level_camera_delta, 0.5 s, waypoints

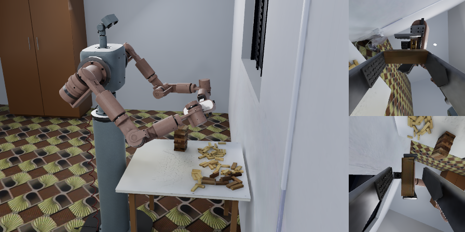R 161 599 1709, 26 40 88, -92 36 11, 56. L 159 601 1727, -12 -1 -99, -35 -93 5, 68. Camera 946, 0 34 94, 100 0 0

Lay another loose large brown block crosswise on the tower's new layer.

R492486477500500500499 L504482527500500500493
